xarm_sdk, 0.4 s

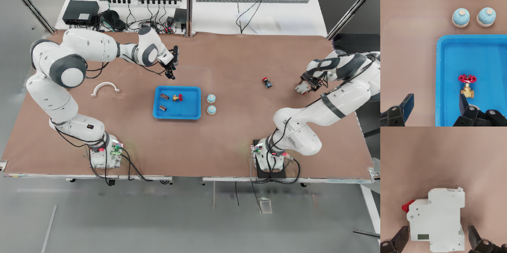R 486 -871 15, 1 0 -100, 83 55 1, 84. L 437 99 193, 1 -34 -94, -100 -1 -1, 65. Camera -313 -11 1170, 37 0 -93, 2 -100 1
right.set_servo_cartesian([485.7, -871.3, 15.3, 179.7, 0.1, 123.7])
right.set_gripper_position(848)
left.set_servo_cartesian([437.1, 99.2, 193.2, -179.5, -19.9, -89.7])
left.set_gripper_position(661)

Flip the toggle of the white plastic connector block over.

right.set_servo_cartesian([483.0, -870.3, 16.3, 180.1, -0.2, 123.7])
right.set_gripper_position(444)
left.set_servo_cartesian([437.0, 99.1, 192.3, -179.4, -19.9, -89.7])
left.set_gripper_position(664)
